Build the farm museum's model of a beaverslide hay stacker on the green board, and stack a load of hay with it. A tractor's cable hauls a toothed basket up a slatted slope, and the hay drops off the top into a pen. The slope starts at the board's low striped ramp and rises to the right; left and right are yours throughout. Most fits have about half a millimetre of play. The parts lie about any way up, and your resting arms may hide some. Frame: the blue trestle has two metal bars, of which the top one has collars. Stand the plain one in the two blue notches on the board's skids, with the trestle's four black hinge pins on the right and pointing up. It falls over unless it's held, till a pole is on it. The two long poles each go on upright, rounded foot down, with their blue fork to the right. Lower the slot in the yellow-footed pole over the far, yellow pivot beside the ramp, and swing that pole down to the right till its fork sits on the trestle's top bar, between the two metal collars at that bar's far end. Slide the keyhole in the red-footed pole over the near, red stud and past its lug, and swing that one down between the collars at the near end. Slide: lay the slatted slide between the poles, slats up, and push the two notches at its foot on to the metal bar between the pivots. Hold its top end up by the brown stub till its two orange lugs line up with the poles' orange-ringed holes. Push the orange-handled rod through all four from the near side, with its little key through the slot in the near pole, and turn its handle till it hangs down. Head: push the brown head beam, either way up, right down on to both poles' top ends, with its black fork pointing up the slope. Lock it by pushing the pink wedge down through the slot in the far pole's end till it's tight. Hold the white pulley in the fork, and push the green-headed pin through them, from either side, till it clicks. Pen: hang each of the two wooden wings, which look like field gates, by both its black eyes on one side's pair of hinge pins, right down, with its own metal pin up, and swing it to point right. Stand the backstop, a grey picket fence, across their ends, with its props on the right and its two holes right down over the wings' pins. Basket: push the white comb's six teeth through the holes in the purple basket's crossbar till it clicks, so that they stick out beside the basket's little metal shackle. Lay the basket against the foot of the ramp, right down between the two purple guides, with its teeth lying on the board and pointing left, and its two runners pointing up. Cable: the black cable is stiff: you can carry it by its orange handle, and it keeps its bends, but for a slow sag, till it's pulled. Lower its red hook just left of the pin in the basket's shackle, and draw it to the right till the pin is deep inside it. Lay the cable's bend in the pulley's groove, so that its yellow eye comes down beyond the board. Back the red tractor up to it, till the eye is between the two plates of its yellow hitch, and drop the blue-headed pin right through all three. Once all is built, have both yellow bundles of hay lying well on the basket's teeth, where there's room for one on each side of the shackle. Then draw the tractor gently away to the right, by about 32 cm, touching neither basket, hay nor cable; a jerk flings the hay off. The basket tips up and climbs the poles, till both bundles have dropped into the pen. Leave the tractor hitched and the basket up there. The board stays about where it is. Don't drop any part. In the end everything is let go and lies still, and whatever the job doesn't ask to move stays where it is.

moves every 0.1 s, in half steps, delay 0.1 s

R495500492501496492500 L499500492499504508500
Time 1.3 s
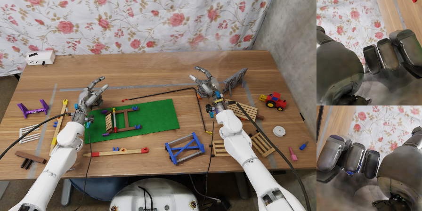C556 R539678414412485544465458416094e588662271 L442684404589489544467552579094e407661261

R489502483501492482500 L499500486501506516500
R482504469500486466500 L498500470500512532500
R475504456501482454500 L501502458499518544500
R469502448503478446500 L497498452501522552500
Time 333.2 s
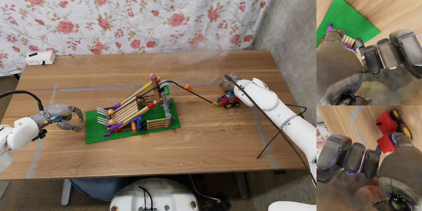C556 R590707406547587511520502402025e612629287 L417697361520598495480509598029e374628240

R546500507
R546500507
R546500507
R546500507
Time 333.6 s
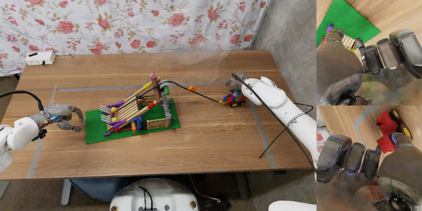C556 R597707408547587511520502402025e613628287 L417697361520598495480509598029e374628240

R548500507
R548500507
R548500507
R548500507
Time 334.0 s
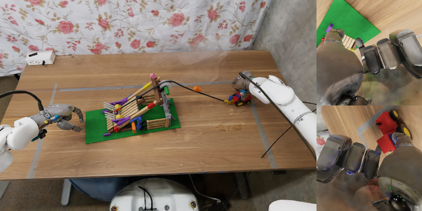C556 R605707409547588511520502402025e613626287 L417697361520598495480509598029e374628240

R548500507
R548500507
R546500507
R546500507
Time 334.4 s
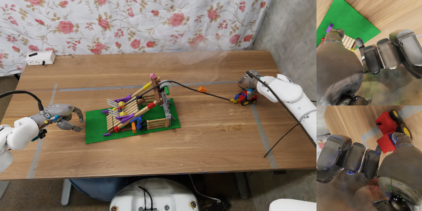C556 R613707410547588511519502402025e613625289 L417697361520598495480509598029e374628240

R546500507
R544500509
R544500509
R542500509
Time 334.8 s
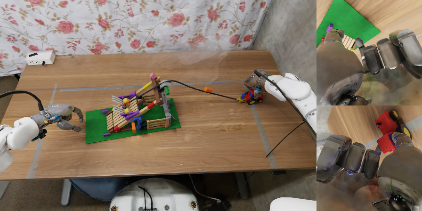C556 R621707412547588511519501402025e612624291 L417697361520598495480509598029e374628240

R540500509
R538500508
R532500506
R526500506
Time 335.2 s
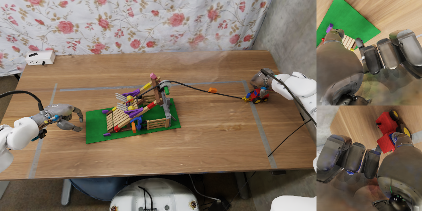C556 R627707413547588511519502402025e611623293 L417697361520598495480509598029e374628240

R522500505
R520500503
R520500503
R522500505
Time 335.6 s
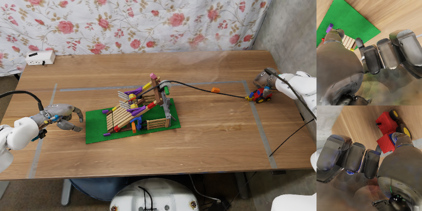C556 R631707414547588511519502402025e609622296 L417697361520598495480509598029e374628240

R522500505
R522500505
R514500503
R512500503
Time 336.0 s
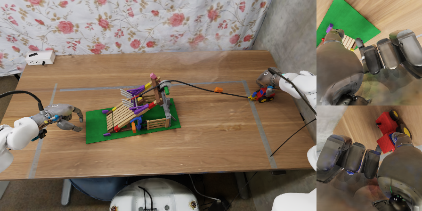C556 R634707414547588510519502402025e608621298 L417697361520598495480509598029e374628240

R514500503
R512500503
R514500503
R516500503
